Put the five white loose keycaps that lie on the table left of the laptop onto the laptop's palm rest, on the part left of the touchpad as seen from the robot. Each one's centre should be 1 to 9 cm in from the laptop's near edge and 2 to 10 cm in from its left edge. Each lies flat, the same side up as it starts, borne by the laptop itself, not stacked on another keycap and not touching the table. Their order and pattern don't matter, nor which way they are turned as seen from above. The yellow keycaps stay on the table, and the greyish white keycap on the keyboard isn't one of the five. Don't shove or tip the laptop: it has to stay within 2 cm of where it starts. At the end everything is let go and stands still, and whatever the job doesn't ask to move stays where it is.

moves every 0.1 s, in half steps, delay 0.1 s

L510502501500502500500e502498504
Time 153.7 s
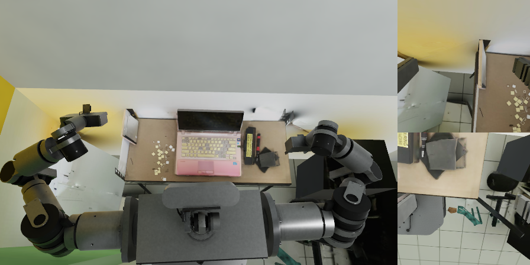C568 R608777341498600501600502507078e655733310 L392750373498581558600497507078e345720304

L547508506500514500500e514496517
L587518506498524498500e525490530
L623530503496534498500e536482543
L648540495494542501500e547476552
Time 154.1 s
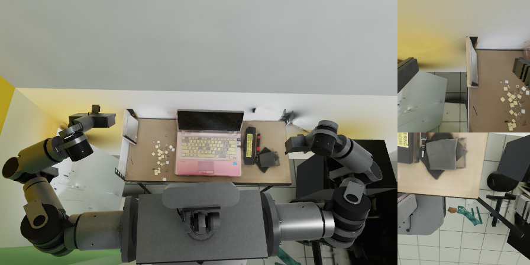C568 R608777341498600501600502507078e655733310 L407755374507583556600497492077e349717309

L657546480492544501500e557470557
L662556465490548503500e563464556
L652566450490548505500e571460556
L631570440489544507500e573458550
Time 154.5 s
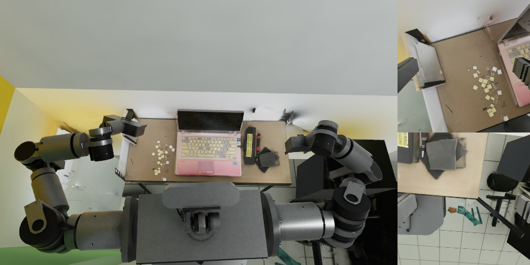C568 R608777341498600501600502507078e655733310 L440768367522587544592497460077e362710320

L610576432487542509500e576454545
L582574434489536509500e572456536
L557570441489532511500e569460530
L535564449489526513500e564464522
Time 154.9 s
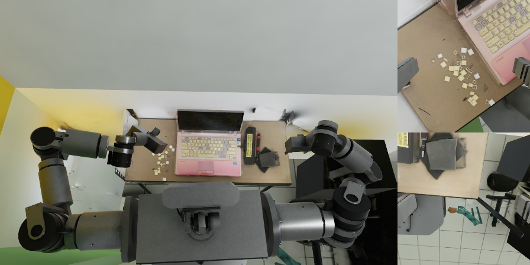C568 R608777341498600501600502507078e655733310 L458784353525592529578498438077e376702328

L520554458493520511500e554470515
L511538471495514509500e539478510
L507520483496508504500e525486506
L505506493e510494501
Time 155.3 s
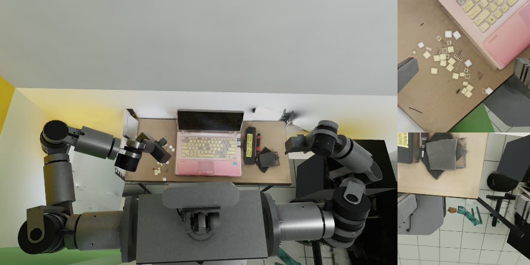C568 R608777341498600501600502507078e655733310 L460793347521595522572500431077e384697331

L506498497
L506498497
L506500497
L504500498
L506498497
L504498498
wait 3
L500506500500506502460
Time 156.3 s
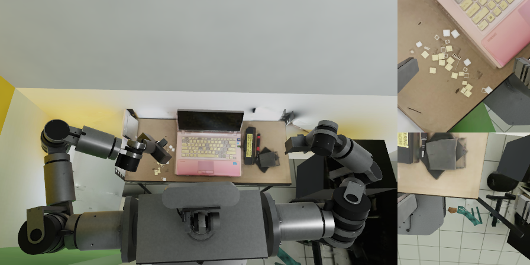C568 R608777341498600501600502507078e655733310 L460793347522595522572500430077e385696331

L500512500500512502460
L500524498498520504467
L500532496498528504483
L501540494499536506494
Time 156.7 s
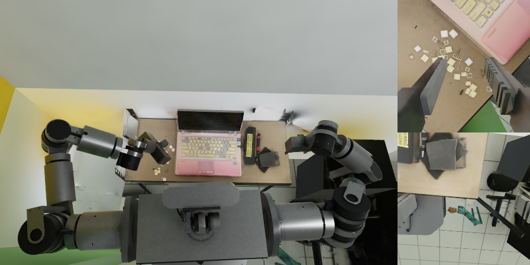C568 R608777341498600501600502507078e655733310 L460797347522596518559502419027e387697331

L501550494497544508500
L501558494497550508500e528520503
L499560492497552508500e532524503
L499562490497552510500
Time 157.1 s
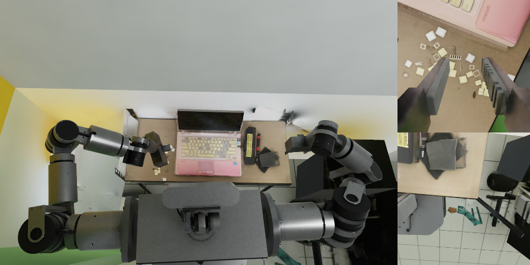C568 R608777341498600501600502507078e655733310 L460808346521597510529503404026e392700332

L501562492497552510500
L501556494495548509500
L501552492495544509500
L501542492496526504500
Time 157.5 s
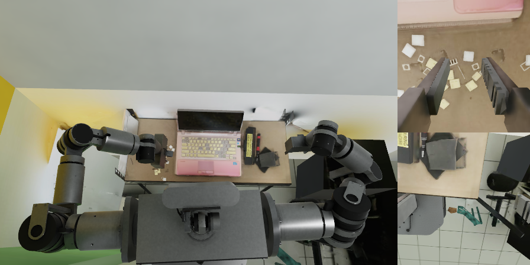C568 R608777341498600501600502507078e655733310 L460822345515599499485501401026e401707331

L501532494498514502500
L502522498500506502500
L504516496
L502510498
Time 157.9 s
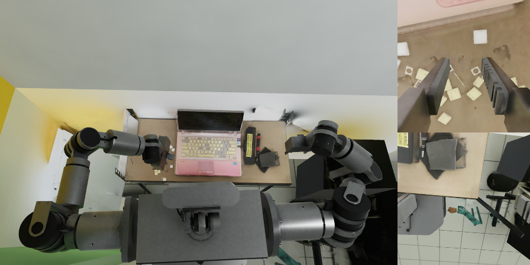C568 R608777341498600501600502507078e655733310 L460827344513599497480500402026e404712331

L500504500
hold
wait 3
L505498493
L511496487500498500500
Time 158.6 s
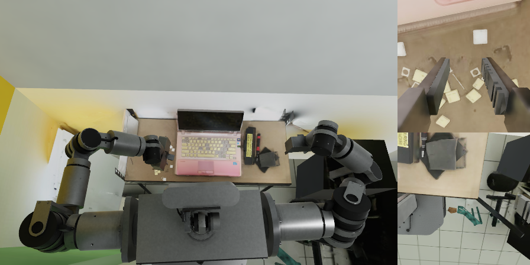C568 R608777341498600501600502507078e655733310 L461828344513599497481500402026e405712330

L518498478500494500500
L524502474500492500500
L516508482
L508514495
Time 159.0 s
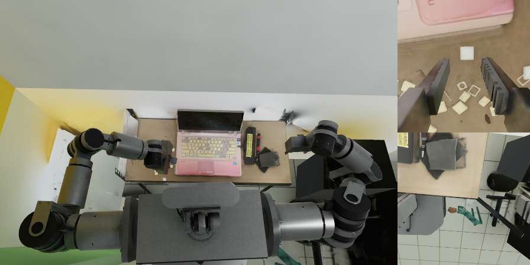C568 R608777341498600501600502507078e655733310 L465828339513599498485500401026e407712330

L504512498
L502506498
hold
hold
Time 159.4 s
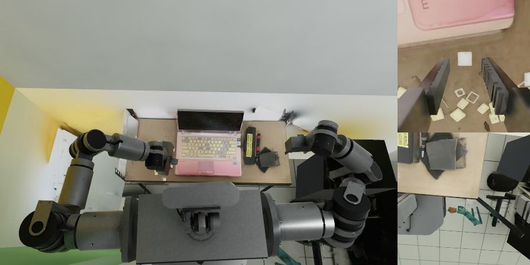C568 R608777341498600501600502507078e655733310 L465830339513599498485500401026e409714330

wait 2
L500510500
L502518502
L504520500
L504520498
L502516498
